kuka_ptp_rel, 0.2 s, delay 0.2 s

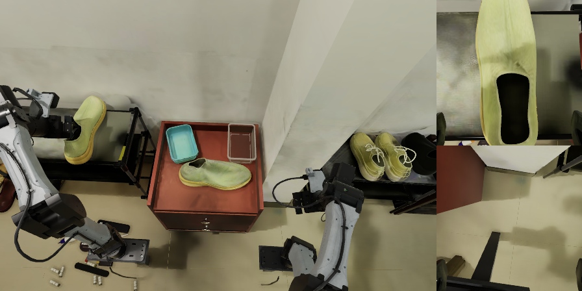R joints -22 56 54 -76 -8 -31, 166 -354 529, 25 4 -97, 17 -99 0, 97. L joints 36 92 111 -80 19 30, 319 475 688, 56 1 -83, 1 -100 0, 97. Camera -103 -37 1345, 50 0 -86, 5 -100 2

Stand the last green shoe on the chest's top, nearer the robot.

R: GRIP(98.2)
L: PTP_REL {A1 -2.24, A2 6.50, A3 4.13, A4 -1.25, A5 -2.74, A6 -2.18}
L: GRIP(97.8)
